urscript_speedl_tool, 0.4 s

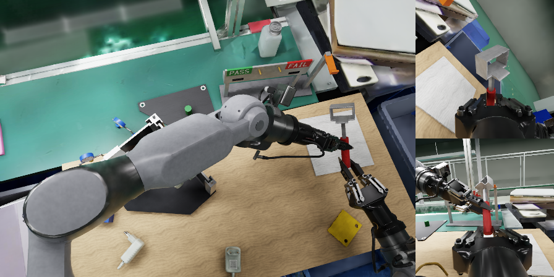R 344 665 144, -37 11 92, 93 5 37, 18. L 340 635 172, 92 39 -10, 27 -79 -55, 18. Camera 768, 0 96 29, 100 0 0

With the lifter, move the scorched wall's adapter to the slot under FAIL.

speedl(in_tool([0.001, -0.001, 0.000, 0.00, 0.00, 0.00]), a=5) # right
rq_move(255) # right
speedl(in_tool([0.000, 0.000, 0.000, 0.00, 0.00, 0.00]), a=5) # left
rq_move(151) # left
